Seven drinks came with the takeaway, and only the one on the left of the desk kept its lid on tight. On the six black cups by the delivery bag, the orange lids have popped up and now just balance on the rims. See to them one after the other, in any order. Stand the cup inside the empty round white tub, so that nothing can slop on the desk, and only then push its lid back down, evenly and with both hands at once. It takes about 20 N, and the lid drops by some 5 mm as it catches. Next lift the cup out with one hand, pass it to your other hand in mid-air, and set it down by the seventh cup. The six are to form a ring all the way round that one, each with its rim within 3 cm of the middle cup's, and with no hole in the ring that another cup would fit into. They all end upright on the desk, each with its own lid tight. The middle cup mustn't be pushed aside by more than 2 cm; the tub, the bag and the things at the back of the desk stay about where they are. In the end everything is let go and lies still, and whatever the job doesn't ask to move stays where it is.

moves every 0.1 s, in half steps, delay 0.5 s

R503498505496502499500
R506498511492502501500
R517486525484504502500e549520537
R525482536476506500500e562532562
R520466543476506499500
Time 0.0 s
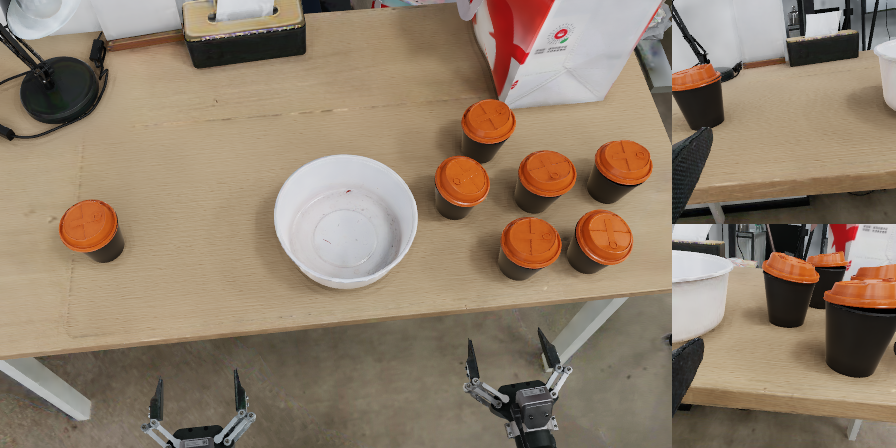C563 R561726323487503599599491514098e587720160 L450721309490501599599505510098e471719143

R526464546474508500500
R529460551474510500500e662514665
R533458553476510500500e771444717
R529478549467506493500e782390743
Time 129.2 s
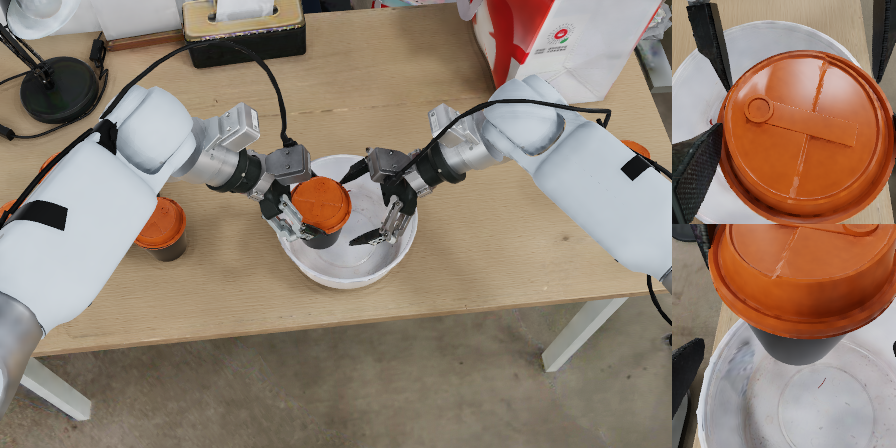C563 R503709360424563489485500599098e610651296 L497703361565576507513498401086e420625269

R569502510500514500500 L438492479500484498490
R569508512500516498500 L436492481500484498490
R569512510498516498500e545520468 L434500482502482498490
R567512510498516500500e543522468 L432504480500482500490
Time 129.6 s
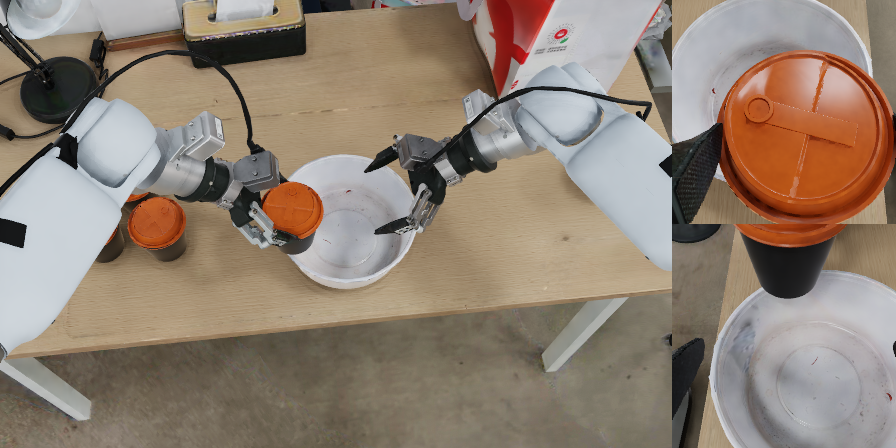C563 R513703362423563492488499599098e616649292 L487704359564576511519498402086e413625264

R565512510500516502500 L434510478500482500490
R567516510500516500500 L436510481502482498490e458524443
R567514510498516500500 L436516479500482498490e459528446
R567514510498516500500 L440518481500482498490
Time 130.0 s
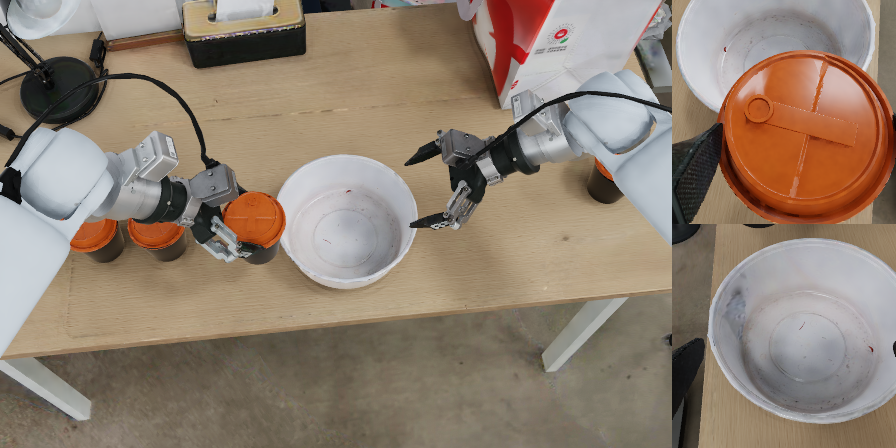C563 R528704365423564501500499600098e626650285 L472704355562576520533498406086e401627252

R567514510500516500500 L442526479500482500490
R567516510500516500500 L442528479500482500490
R569516510498516500500 L444528480500482498490
R569516510498516500500e527520468 L442528481500482498490
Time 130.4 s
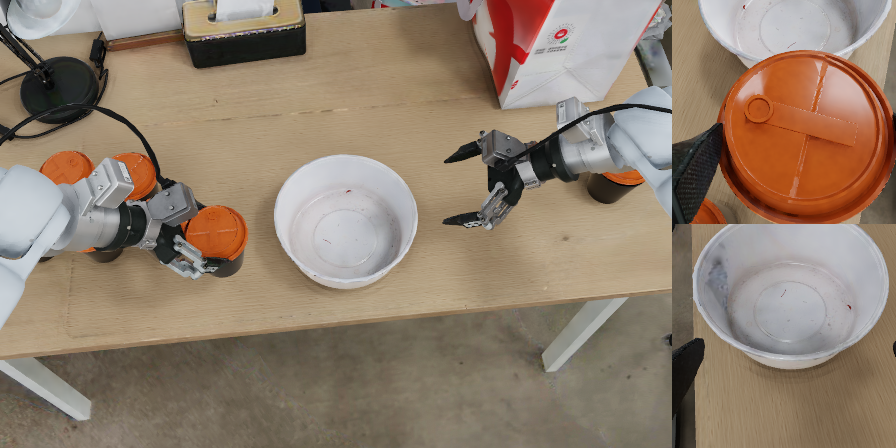C563 R540705367423564509510499599098e633652279 L460706352559576527543498410086e394629243

R569516510498518500500e525520467 L442530481500482500490
R567516510498518502500 L442530481500482500490
R568514508500516500500 L444528482500482500490
R567514510500516500500 L442530483500482500490
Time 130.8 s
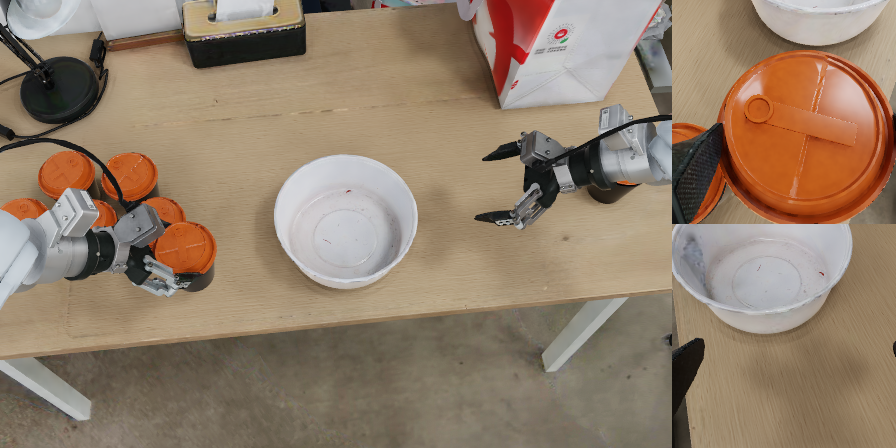C563 R555707370425563519523499597098e640654272 L446713348555576535556498417086e388634232

R567512510498516500500 L443528492500482498490
R569514512498516500500 L439528499500482498490
R571514512500516500500 L440530509500482500490
R571514510500518500500 L443530518498482500490
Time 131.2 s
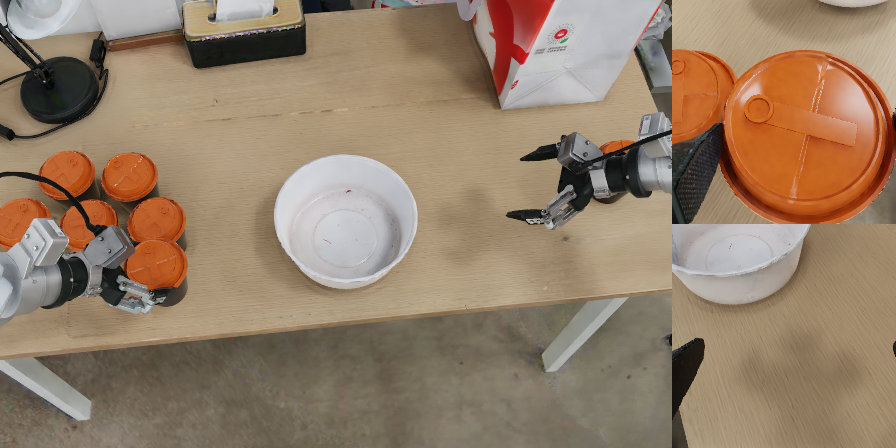C563 R567709372427563526533499594098e644656267 L436718345550576541565498424086e385638225

R569514510498518500500 L460532512498488500490
R569514510498516500500 L475534508500494500490
R569514512500516500500e509514481 L490532503
R571516512500518500500e509516481 L494530499
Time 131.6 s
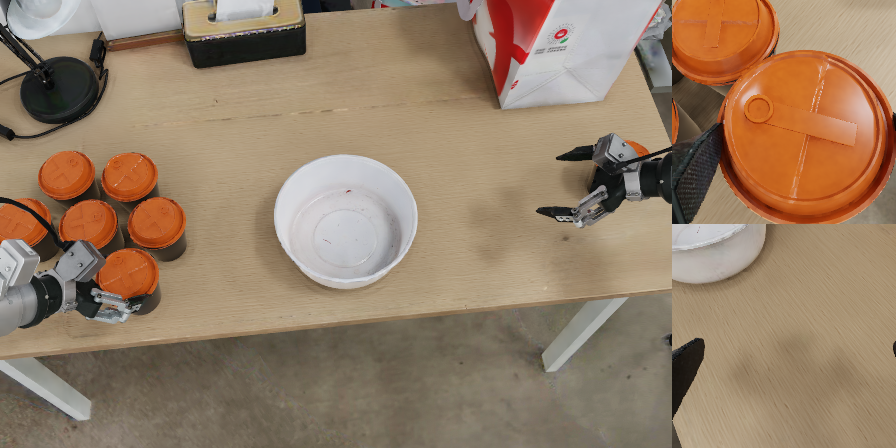C563 R582711375431563535545499589098e648656261 L422725345543576549575499434086e383641220

R571518510498518500500 L500516498
R570516508498516500500 L500506498
R569512510500516500500
R571514512500516500500
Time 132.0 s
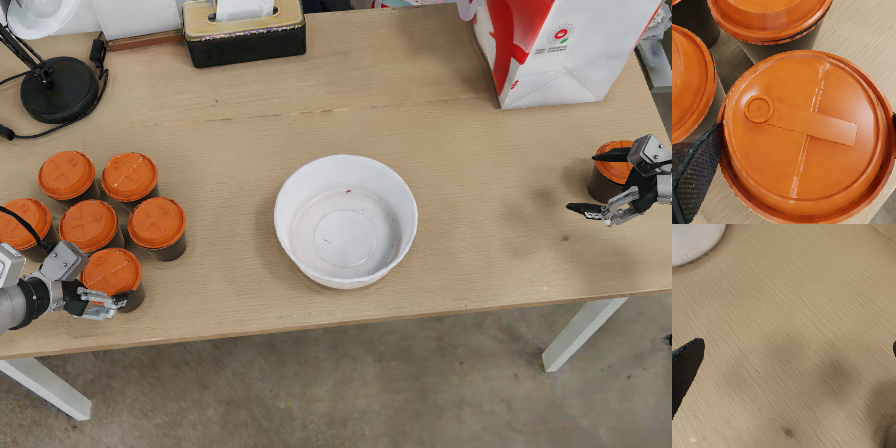C563 R594712377435563542554499584098e650657257 L416730347541576551579498439086e383642221

R571516510498516500500
R565514510498516500500
R544510506500512500500
R536510503500508500500
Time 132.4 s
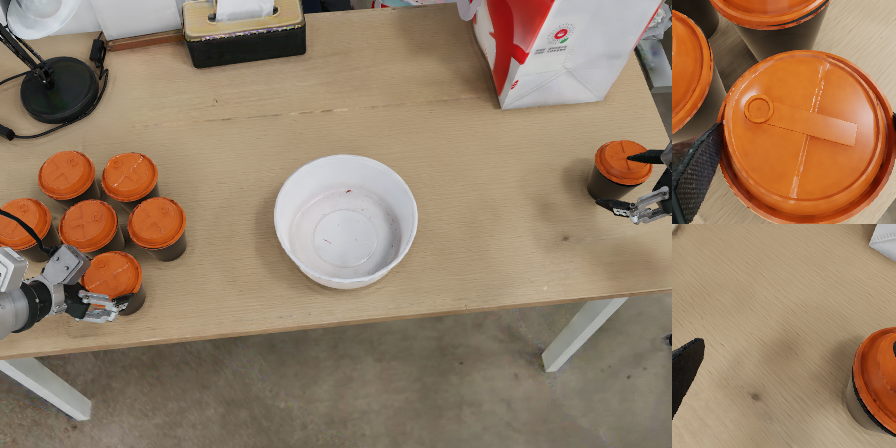C563 R608715379441563550564499577098e652658254 L415732347541576551579498439086e383643221

R534510503498508500500
R534508505498508500500
R526508504500506500500
R520508503
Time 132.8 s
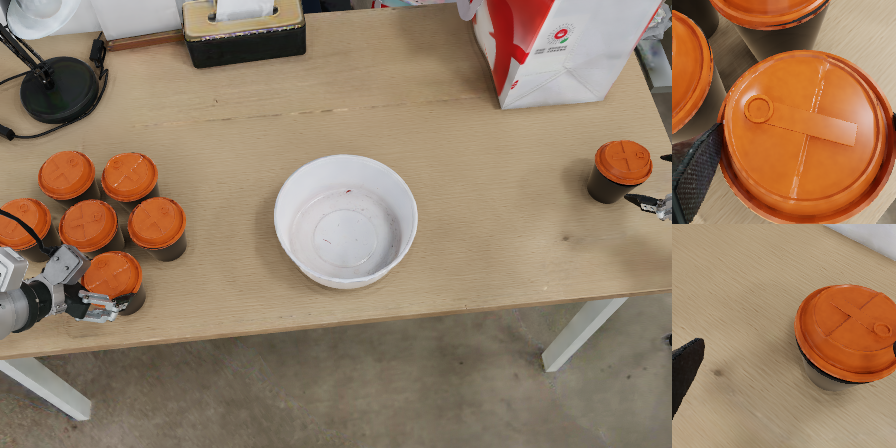C563 R620716382446563556571499570098e653659252 L415732347541576551579498439086e383643221

R518508501498504500500
R516506500
R514506502500504500500
R514506502
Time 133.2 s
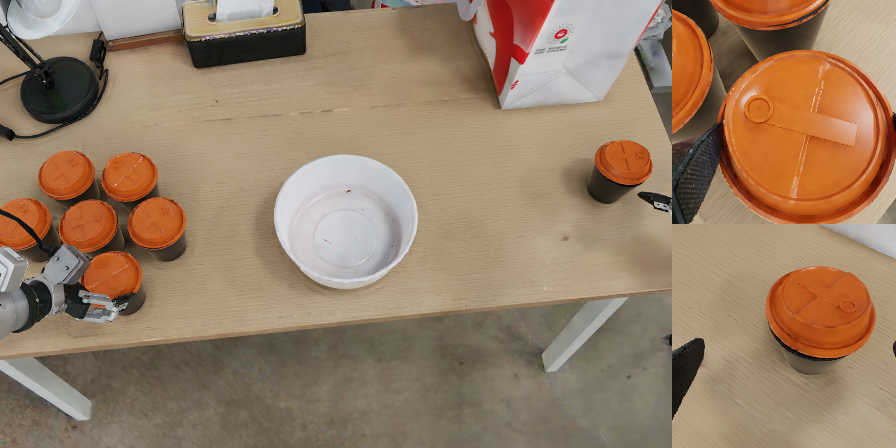C563 R627717383449563559575499566098e653659251 L415732347541576551579498439086e383643221

R514508500498504500500
R510506499
R502504498
hold
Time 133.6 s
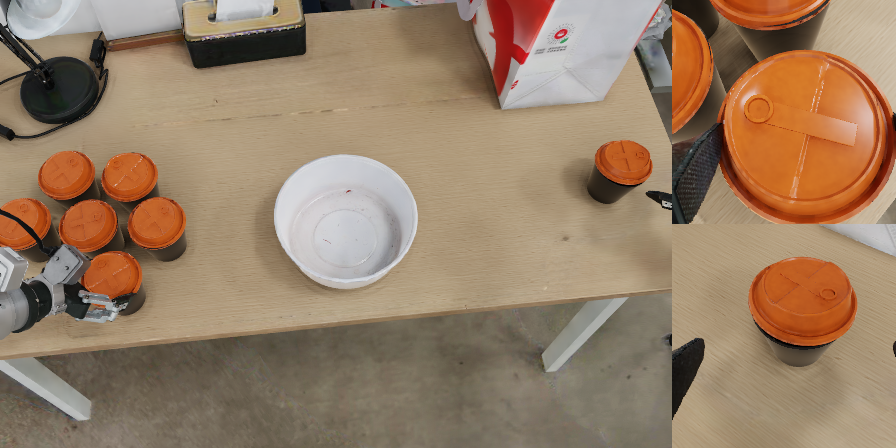C563 R630718383451563560577500564098e653659251 L415732347541576551579498439086e383643221

hold
hold
hold
hold
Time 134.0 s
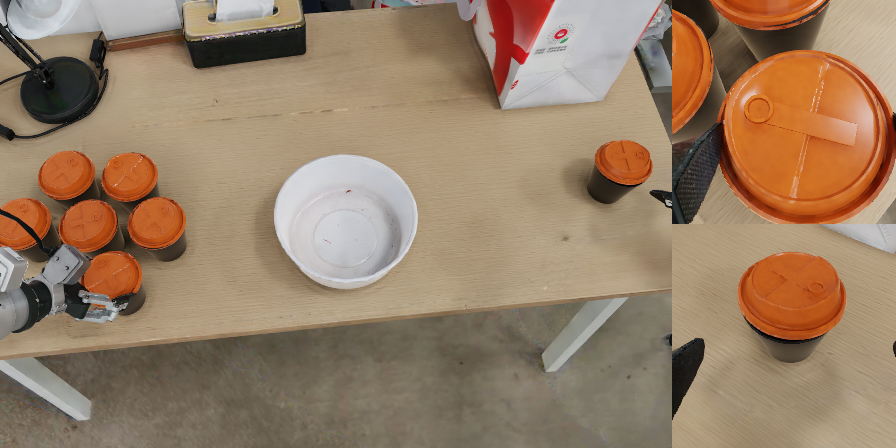C563 R632718383452564560578500562098e653659251 L415732347541576551579498439086e383643221

R497514504500500500495 L500502500500498500514
R493526509500500500495 L500502500500498500513
R486546516500500498494 L500500500500500500510
R479560521500498498494 L499494504
R477570519498498500494 L498492502
R479570521498500500495 L498490500
R476564525 L496484497
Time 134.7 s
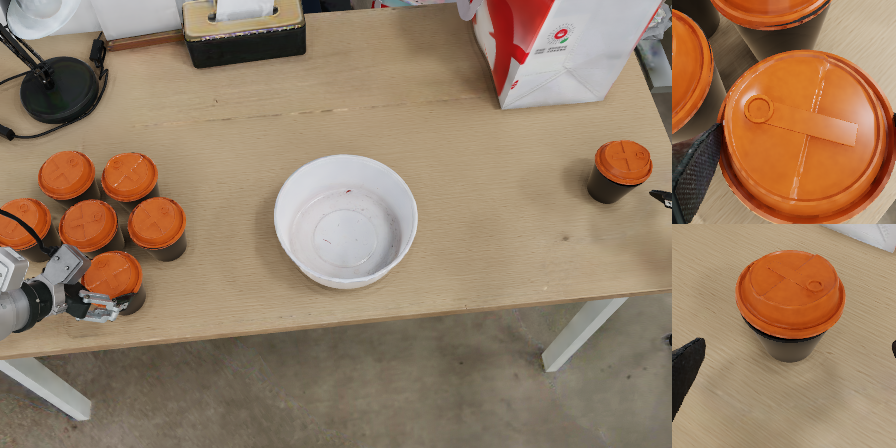C563 R632719384452563561578500562096e653659252 L415733347541576551580498439090e383643221

R472560528 L495480493
R472548528 L491476493
R476542527 L491476491
R480530523 L491474491
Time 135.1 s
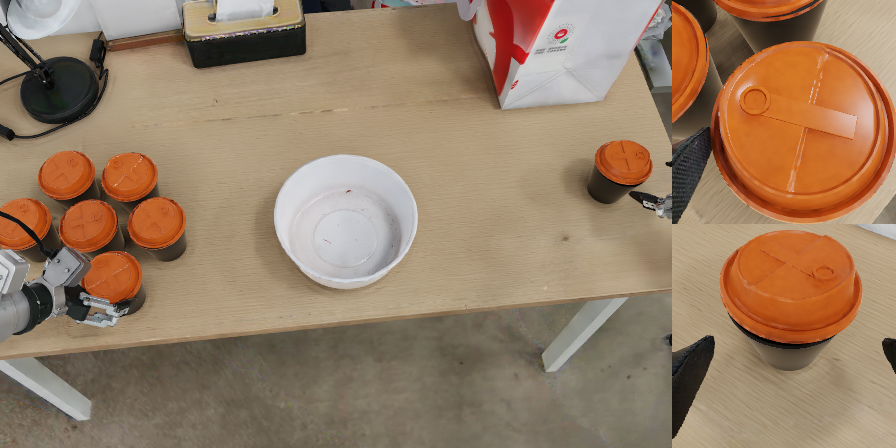C563 R628730388452563561578499562088e650662257 L415733347540576551580498439097e383643221

R485524518 L493474491
R493512507500500500495 L491472491
R498506500500500500495 L491470491
R500504498500500500494 L491462491
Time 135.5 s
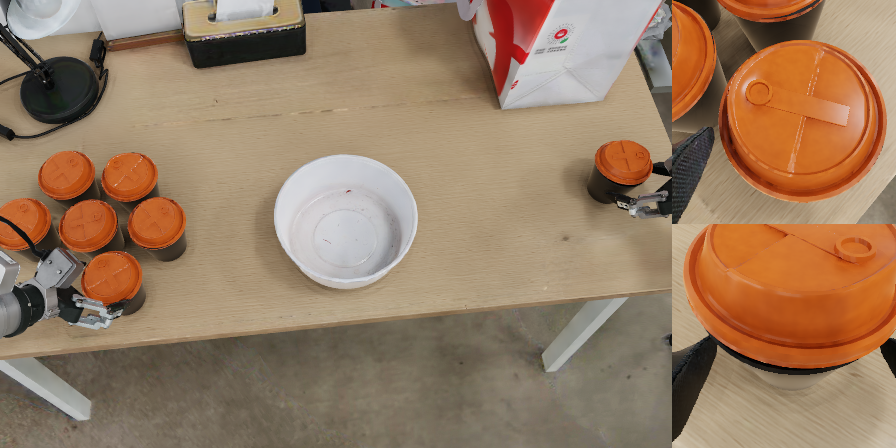C563 R624740394452563561578499562086e646666264 L414730345540576551580498439097e382643218

R502502498500500500494 L492454489
R503502496500500500494 L490448488
R503502496500500500494 L489444490
R502496498498500500494 L489444492
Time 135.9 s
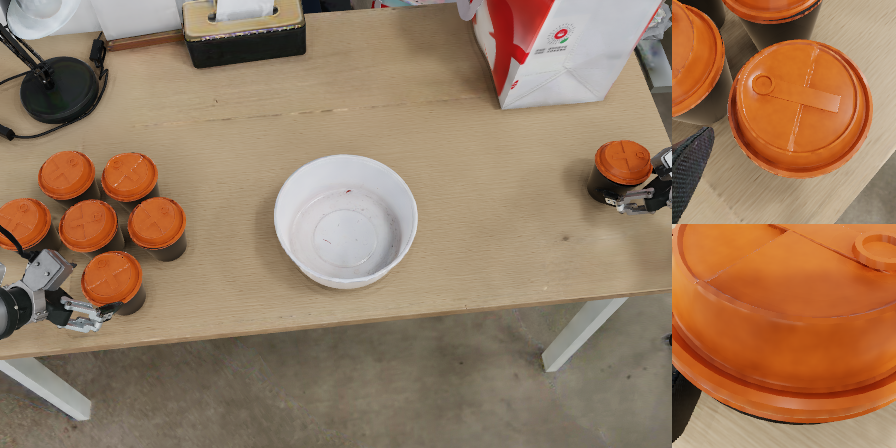C563 R621743397452563561578499562084e643668267 L412726342540576550580498439097e382643214

R500488498500500500494 L491444493
R500468502500498500494e505498491 L491450493
R500456502500498500494 L493456493
R497454506504502503494 L497468495
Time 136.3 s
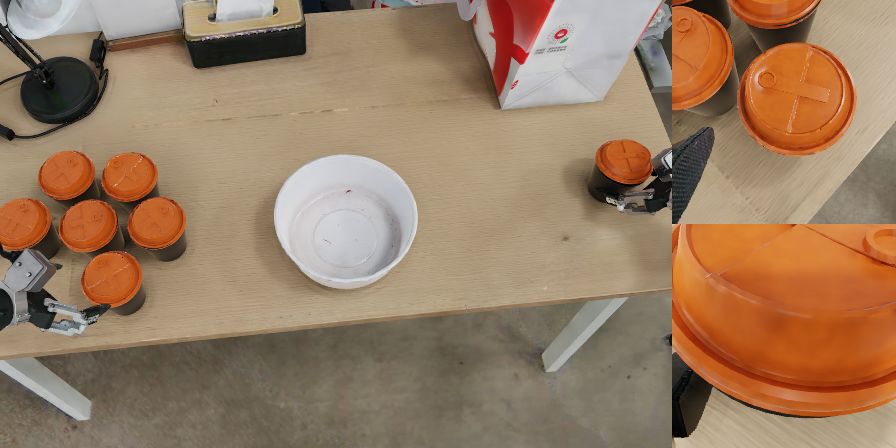C563 R622743396452563561578499562076e643668267 L409717339540577550580498439097e381644209

R498466502502500500494 L498478500e501488496
R498474502502500500494 L500486500e502486498
R497476504502500500495 L498488500
R500478502500500500495 L498488502
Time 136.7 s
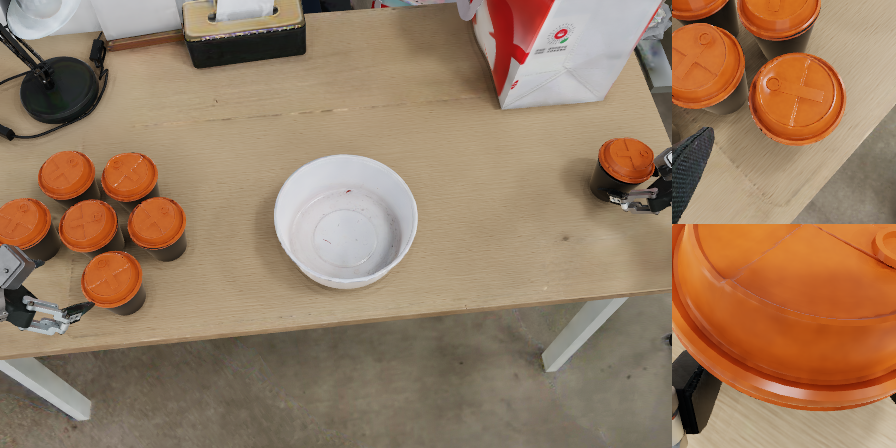C563 R622739396452564560578500563069e644668266 L407709336540576550580498440097e381644206

R500482502500500500507 L500492500
R500482502 L500492500
R500482502 L498490500
R498484502 L498492500
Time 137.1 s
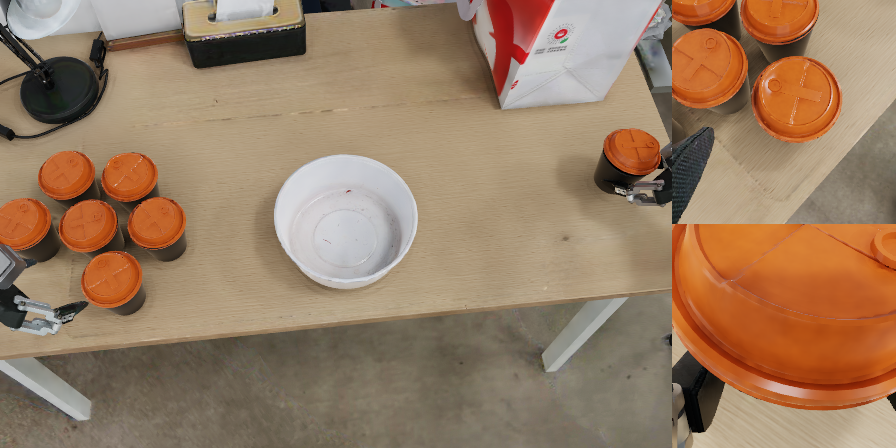C563 R622735396452564561578499562068e645666265 L407706336541576551580498440097e381643205

R498490502 L500494500
R500494502 L500496500e502488500
R500494502 L500496502e502488500
R500494502 L500494502
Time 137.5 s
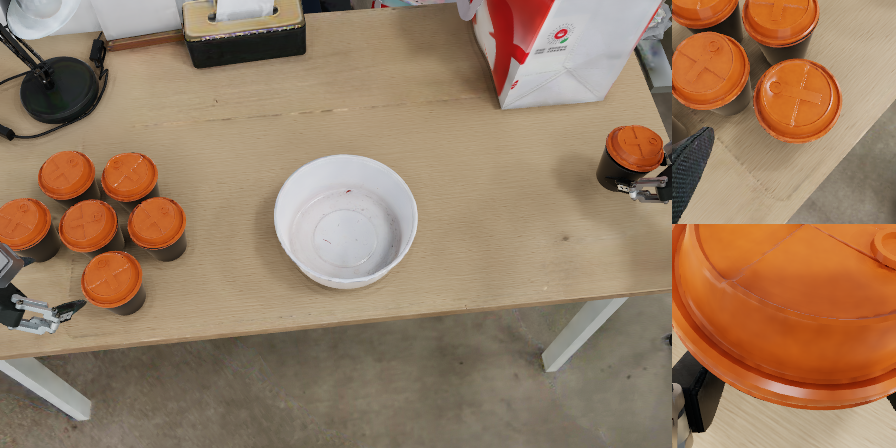C563 R622733396453564560578499562068e645666264 L407705336541576551579498439097e381642204

R500494502 L499494504
R500494502 L500500500
hold
hold
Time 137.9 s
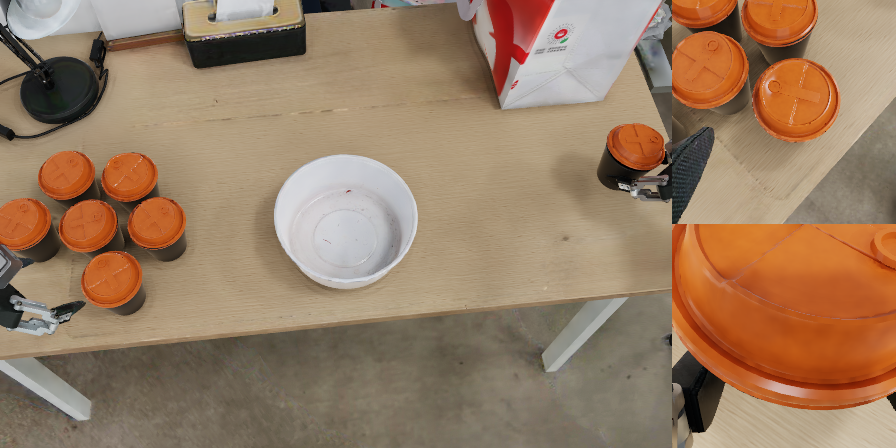C563 R622732396453564560578499562068e645665264 L407705335541576551580498439097e381642204

hold
hold
R490496499500498500490 L510500503500502500460
R482492497 L517500507500504500460
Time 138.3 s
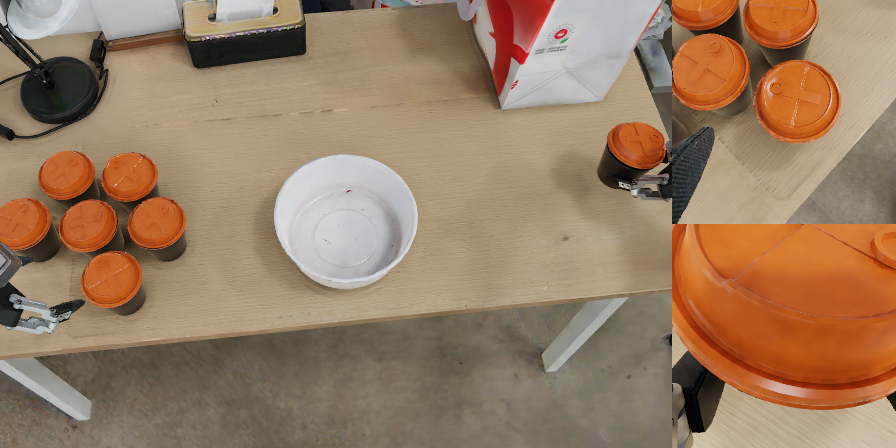C563 R622731396453564561578499562068e645665264 L407704335541576551580498439097e381641204

R461480492502494500490 L525504510500506500460
R447472490502490500490 L529506510500506500460
R439466489500490500490 L531506511498506500460
R437466489500490500490 L533506511498506500460
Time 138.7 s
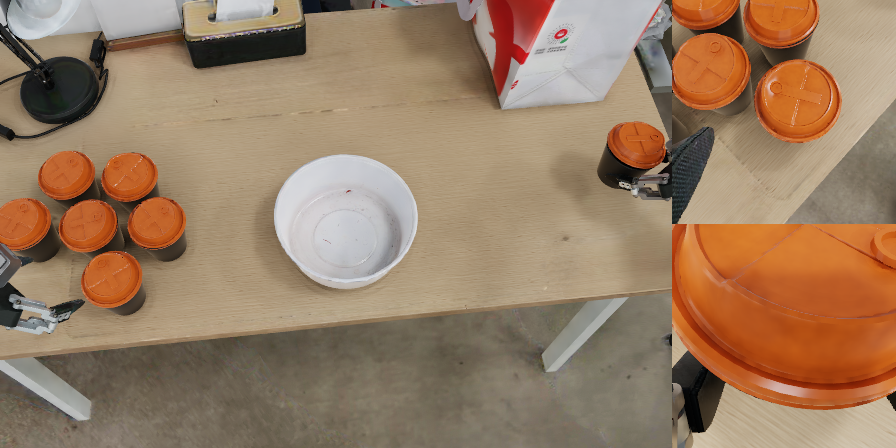C563 R622731396452564560578499562067e645665264 L407704336541576551580498439092e381641204

R435464490502490500490 L531506513500506502472
R437466489502490500490 L531506511500506502487e509472522
R435468488500490500490 L533506511498506500500e509470524
R437468489500490500490 L529504510498506502500
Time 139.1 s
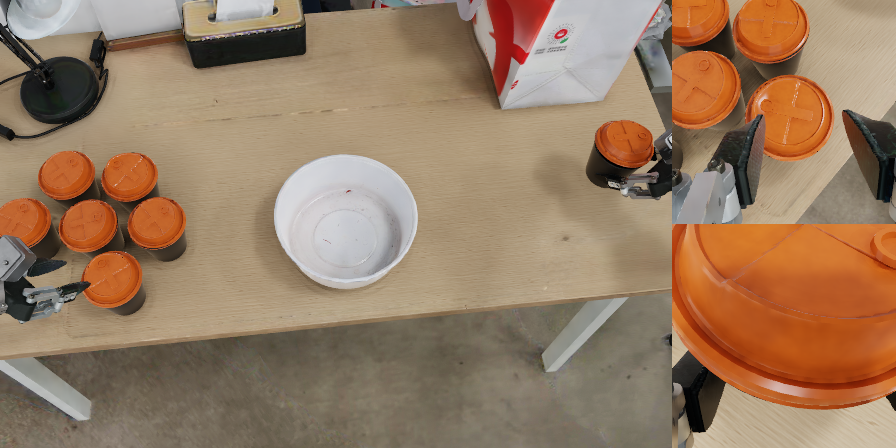C563 R614727394450564558575499566067e646664263 L412704338543576550577498437036e382639207

R433470490502490500490 L529504512500506502500
R429474490502490500490 L529506510500506500500
R427482487500488500490 L531506511
R427484487500488500490 L531506511500506500500
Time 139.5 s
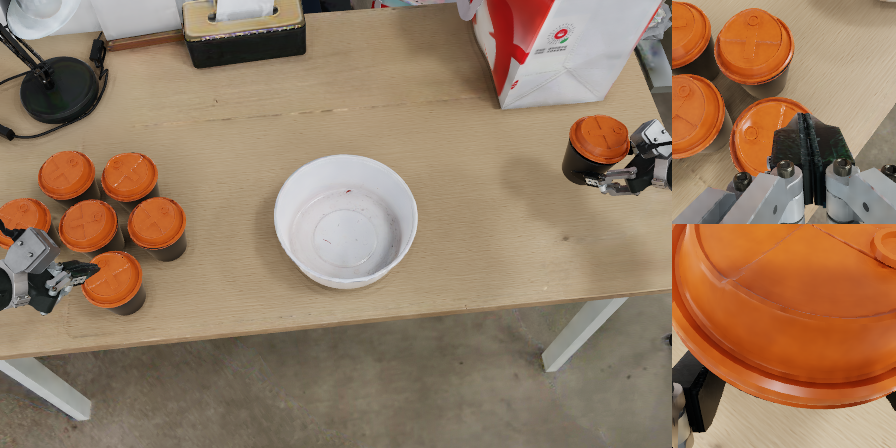C563 R600720392446564554570500571067e647662263 L419705340545576547574498433000e383635212

R425488487500488500490 L533506509500508500500e512476528
R425490487502490500490 L533506509498506500500e514474528
R425494487502490500490 L527506510498506502500
R426498483500488500490 L528502514500506502500
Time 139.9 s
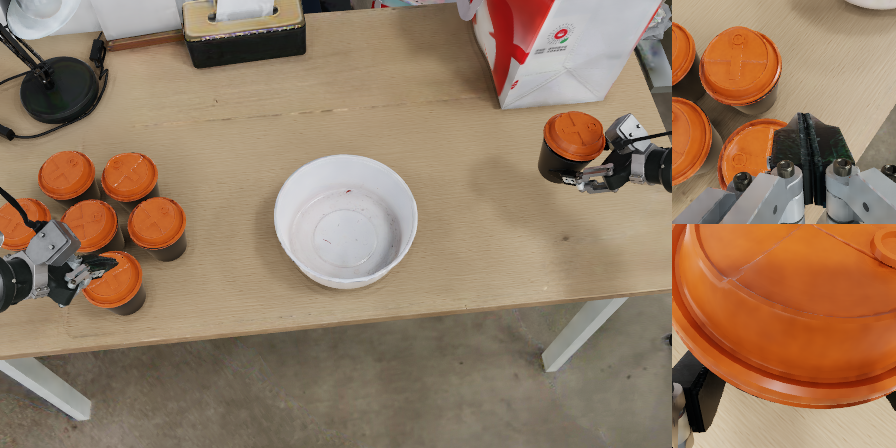C563 R589716390443564551566499575067e646661264 L424706343546576546572498431000e384632216

R425502485500490500490 L529506512500506502500
R425500487500490500490 L531504513500506500500
R422500483500488502490 L531504513498506500500
R422500483500488502490 L532506513500506500500
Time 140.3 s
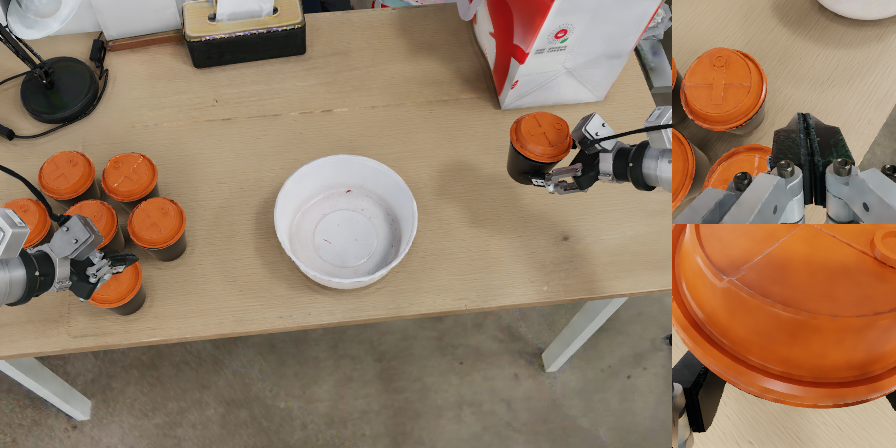C563 R575714387439564547561499579067e644661266 L431706345549576544569498427000e386628221

R427502485500490500490 L533504511
R427504485500490500490 L531506509498506500500
R424502483500490500490 L533504511498508500500
R426502483500490500490 L531504513500506500500
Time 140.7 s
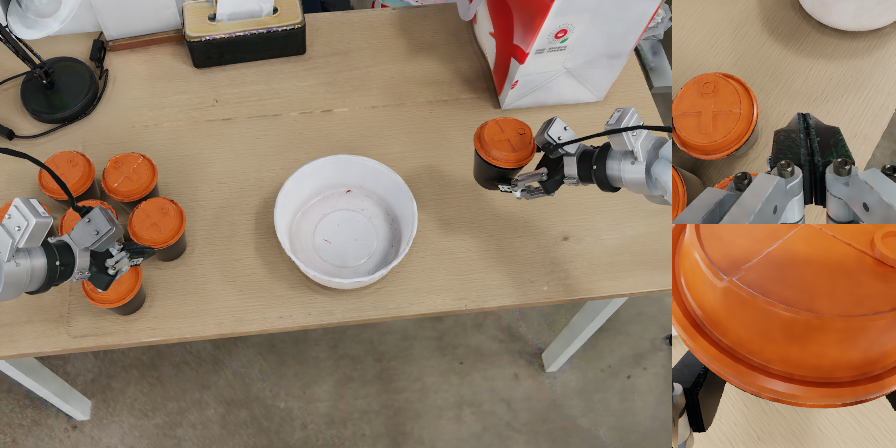C563 R561713385436564543555499584067e642661270 L437707347550576542566498425000e388626226

R426502483500488500490 L531504511500506500500
R427502485498490500490 L531504511498506500500
R427502485498490500490 L533504511498506500500
R427500485500490500490e472486528 L533504511500506500500
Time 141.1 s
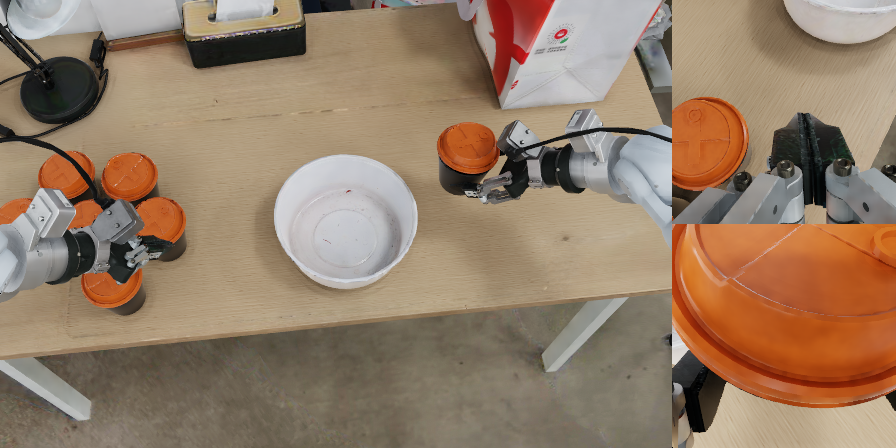C563 R547713382433564539549499587067e638662274 L443707350552576540563498422000e390625231

R429506486500490500490e472484528 L533504511500506500500
R431510486502488500490 L531504513500506500500
R431518486500488500490 L531504513500506500500
R433528486500490500490 L531504511500506500500
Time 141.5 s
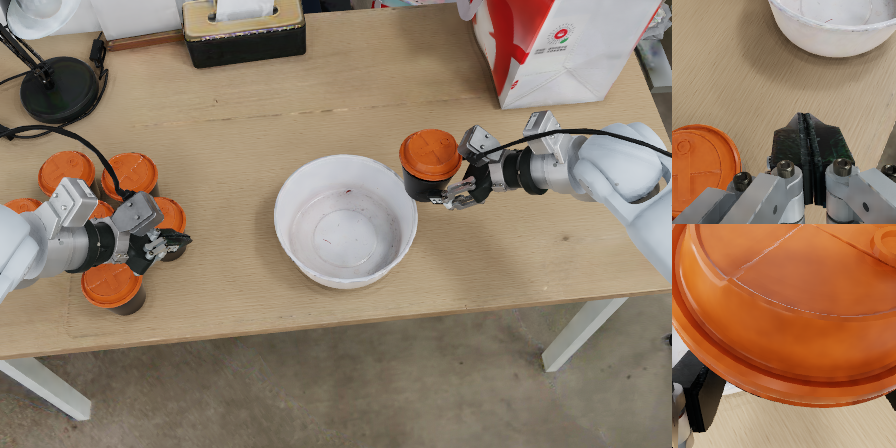C563 R533713379431564533543499590067e634663279 L450707352553576538559498420000e393624236

R438542485498490500490 L533502511498506500500
R442552483498490498490e462506527 L533502511498506500500
R447558486498490498490e462506525 L532502513500506500500
R453558487500490498490 L533504511500506500500
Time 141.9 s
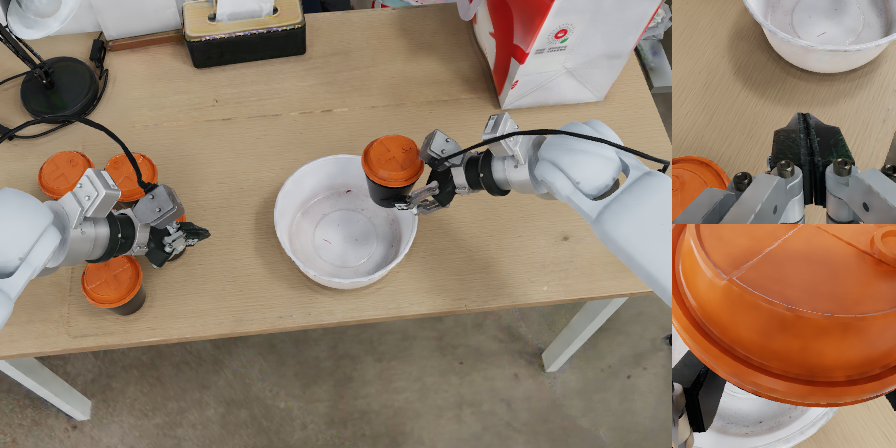C563 R519714377428563529536499593067e628661284 L456708354555576536556498417000e395623240

R457558490500490500490 L533504511498506500500
R458566486498490500490 L533504511498506500500
R461566488496490499490 L532504513500506500500
R465562489498492500490 L533506511
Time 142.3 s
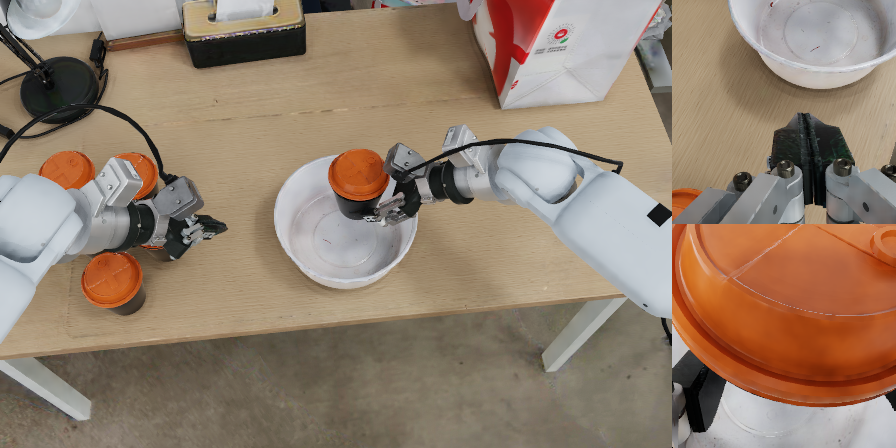C563 R507721374426563524530499596067e621663289 L462708357556576533553498415000e398623245

R481554493 L533508511500504500500
R493550493 L531508513
R498536498 L530510515500502500500
R498526498 L529510512
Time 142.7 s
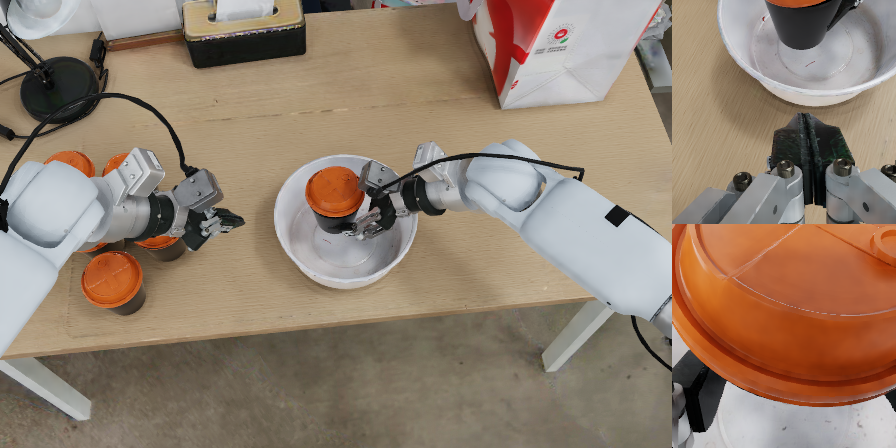C563 R499731373425563519523498597067e614666293 L469708359557576531550498413000e402622250

R498514498498498498522 L525510512e509516520
R499510496498500498522 L521508509498502500500e508516517
R501504496500500500516 L517508509
R501502496500500500505 L513508506
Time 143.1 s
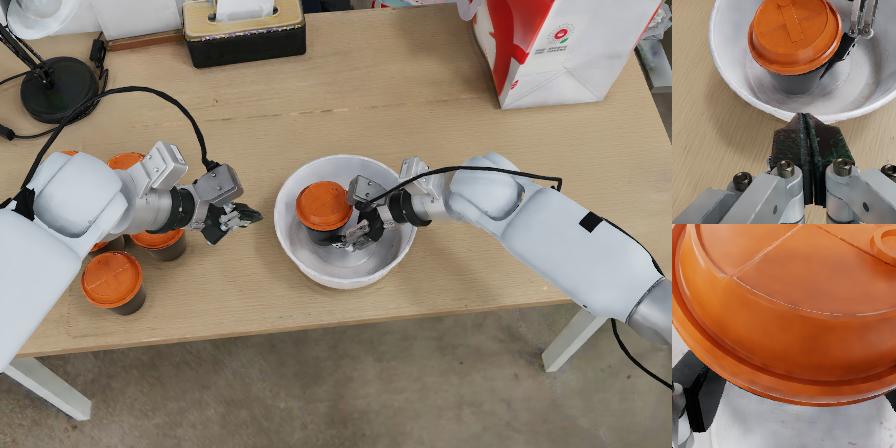C563 R496741372424563517520499598067e610670295 L475709362558576530547499412000e405623255

R507500497 L512508504
R507496495 L511506506
R523482495 L511506506
R538470491 L513506506
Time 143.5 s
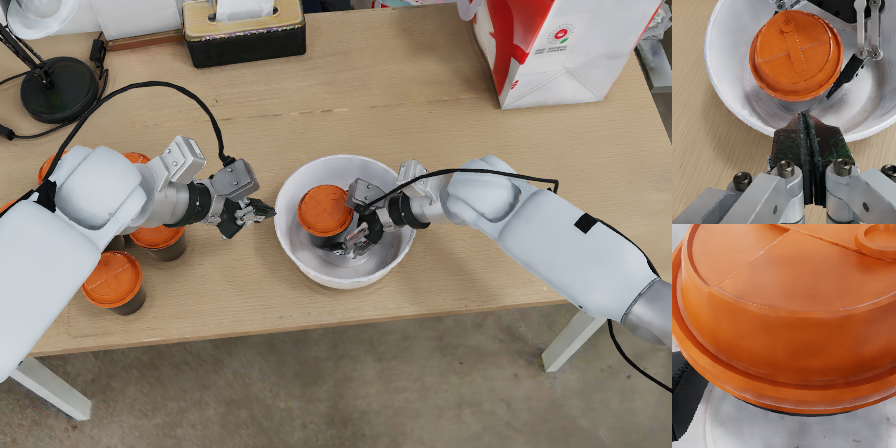C563 R495742372425564516520499598085e609671295 L479710364558576529547498412000e407625258

R550458491 L511506506
R550454489 L511506506
R542442492 L511506506
R531440494 L511506506
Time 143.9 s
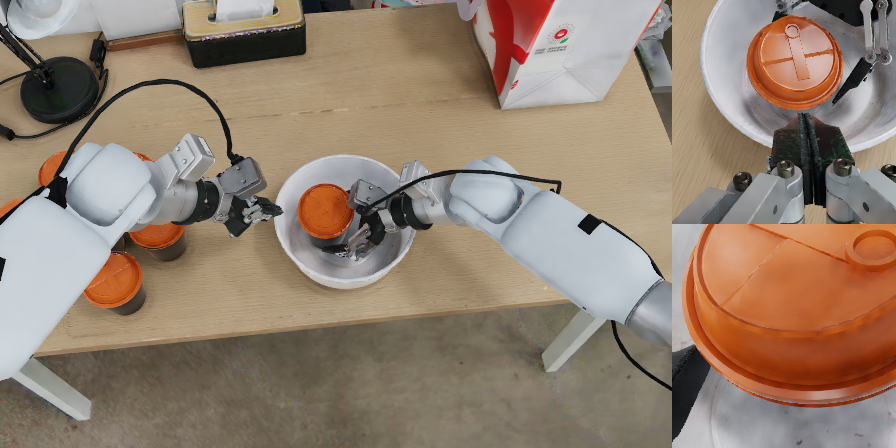C563 R497741371425564516520499598087e611670294 L482711365558576529546498411000e408625259

R519452497e520490489 L508506503
R506462499502498502460e509494493 L506504503
R498466498500498502460 L506504503
R496468499500500500460 L506504503
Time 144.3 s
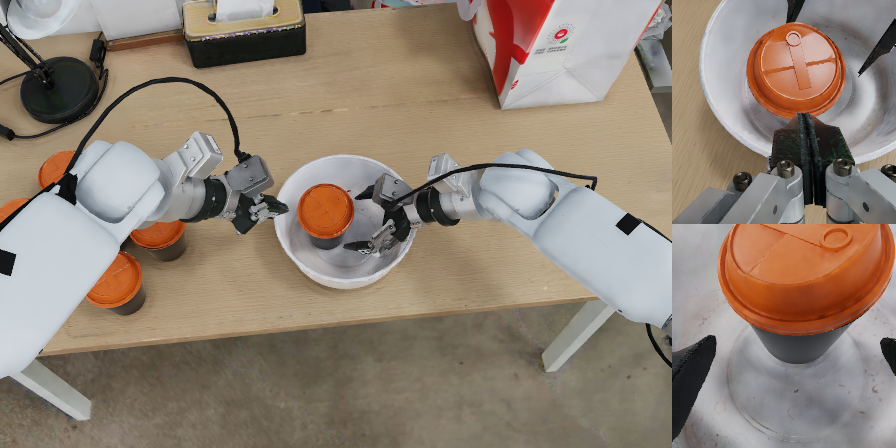C563 R506733369425564516520499598087e618666291 L484712366558576529546498411000e410626261

R496470499500500500460 L504504503
R496476499500500500460 L504504503
R498482500500500500467 L504502501
R498484500500500500483 L504502501
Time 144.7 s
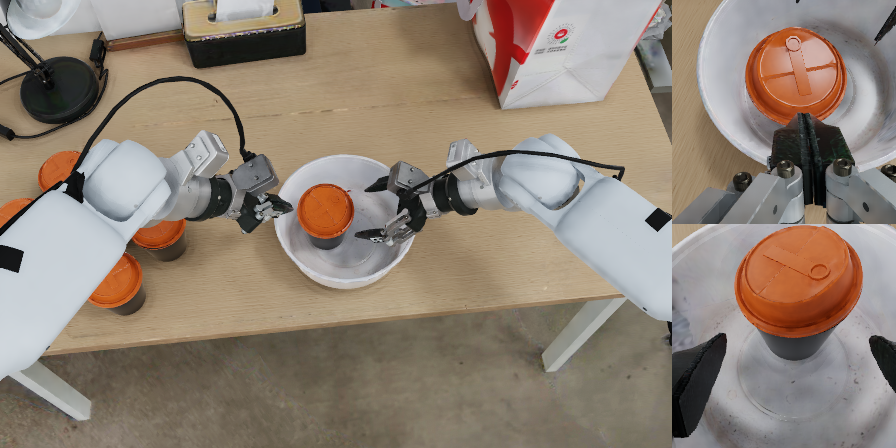C563 R510724369424564516520499598068e622663289 L485712367558576529546498411000e411626262

R498486498 L504504501
R498484498 L504504501
R496484499e500478502 L504504503
R498490500e500480502 L504502503
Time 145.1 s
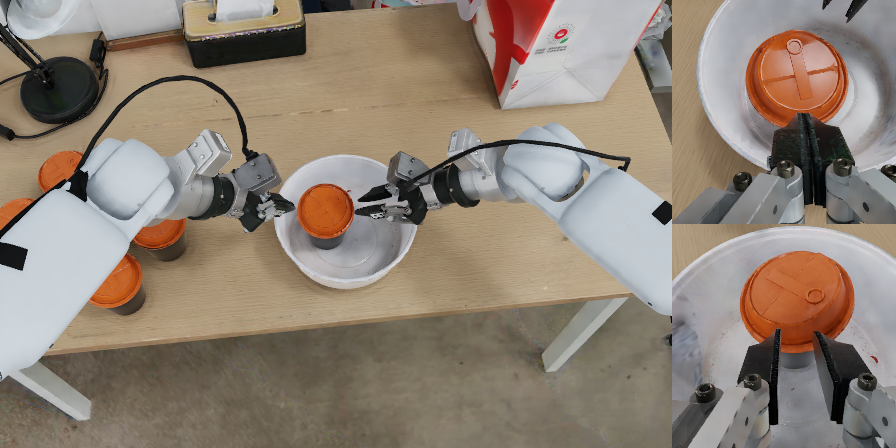C563 R509718369425564516520499598010e622661289 L486713368558576529546498411000e411626263

hold
R500504500
R498506498
R498504498
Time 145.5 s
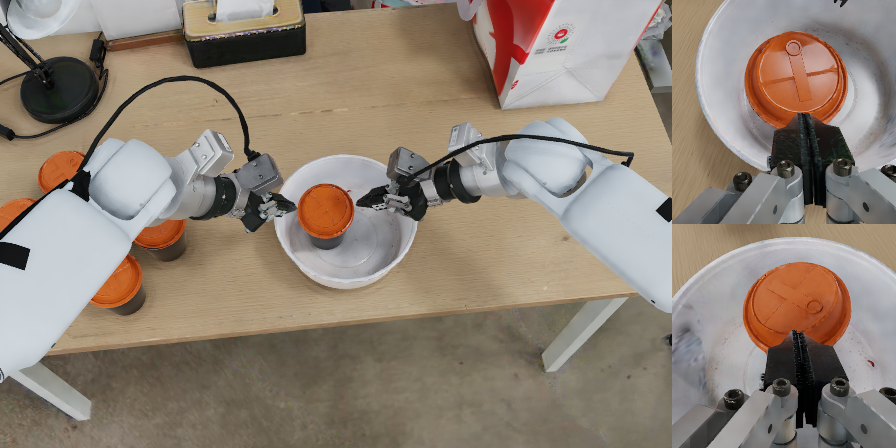C563 R509715369424564516520499598000e622660289 L486713368558576529546498411000e411626263

hold
hold
hold
R489506506 L509506507
R478512513 L516514516
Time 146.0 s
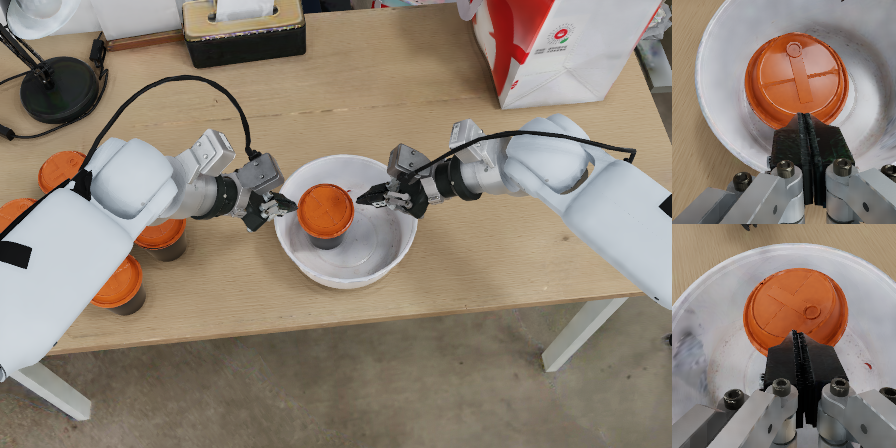C563 R509714369425564516520499598000e622657289 L487713368558576529546498411000e412626263

R467520517 L527524524
R463526521 L532530529
R476532513 L524536518
R491538507 L509538505
R502536502 L500532500
R502528500 L500524498
